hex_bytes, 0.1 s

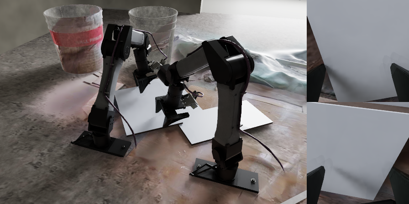R 38 614 756, -10 98 15, 32 17 -93, 87. L -67 610 1005, 19 98 -11, 26 -16 -95, 87. Camera 644, 0 57 82, 100 0 0

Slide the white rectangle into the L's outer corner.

82A82B8017FC80C7FF00080E8178087F77FD7F9000
